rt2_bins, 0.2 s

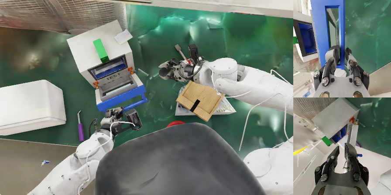R 430 -161 224, 56 65 -51, -66 -3 -75, 15. L 334 54 171, 57 -43 -70, -79 -6 -61, 16. Camera 179 -8 1038, 19 -7 -98, -34 -94 0

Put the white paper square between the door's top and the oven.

0 142 130 130 129 112 133 224 128 128 128 128 128 128 255
